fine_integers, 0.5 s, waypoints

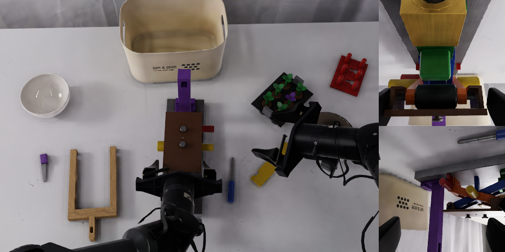R 386 -179 150, 42 66 -62, -86 52 -4, 84. L 340 3 101, 77 -4 -64, 6 100 1, 89. Camera -3 -4 968, 45 -1 -89, -3 -100 0
38583,-17858,15032,-11459,19883,5029,8435,33957,315,10081,671,22669,-227,8935

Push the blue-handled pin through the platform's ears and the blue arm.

38576,-17856,15021,-11471,19894,5046,2718,32117,859,13892,-372,22983,-570,9964
